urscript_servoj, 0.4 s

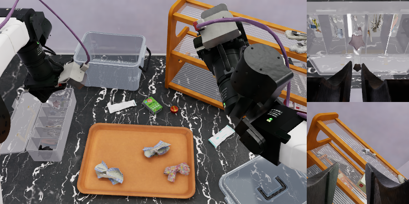R joints 37 72 55 27 31 -33, 381 -144 371, 98 10 16, 1 -88 48, 37. L joints -2 126 120 -84 8 89, 422 302 125, -1 -14 -99, -100 2 1, 11. Camera -115 -3 734, 65 0 -76, 1 -100 0
servoj([0.6454, 1.2523, 0.9573, 0.4683, 0.5329, -0.5803]) # right
rq_move(154) # right
servoj([-0.0366, 2.2034, 2.0920, -1.4740, 0.1439, 1.5568]) # left
rq_move(224) # left

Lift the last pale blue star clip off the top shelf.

servoj([0.6197, 1.4115, 1.2535, 0.1831, 0.8623, -0.2607]) # right
rq_move(156) # right
servoj([-0.0341, 2.2033, 2.0968, -1.4800, 0.1419, 1.5643]) # left
rq_move(233) # left
